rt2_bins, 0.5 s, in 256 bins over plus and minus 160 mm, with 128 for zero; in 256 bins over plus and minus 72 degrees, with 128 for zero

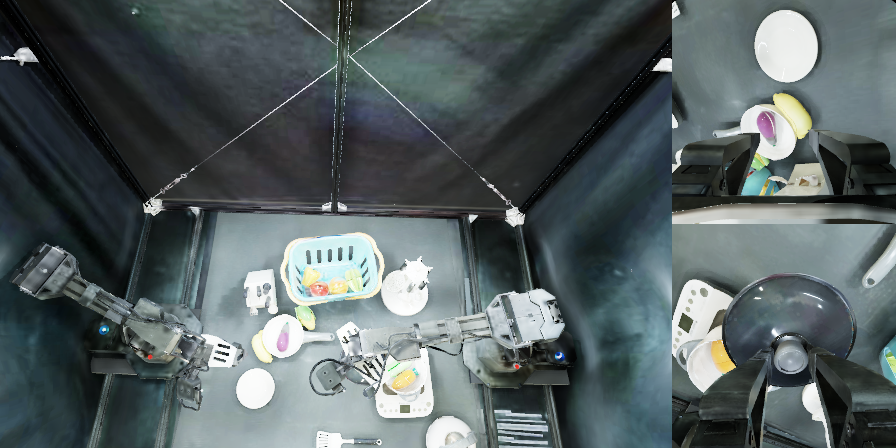R -58 -78 163, 0 -2 -100, 82 58 -1, 25. L -48 239 143, 0 -40 -92, 24 89 -38, 44. Camera -217 14 1241, 44 -1 -90, 2 -100 3

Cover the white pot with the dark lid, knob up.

0 122 59 120 128 128 128 255 128 128 128 128 128 128 78
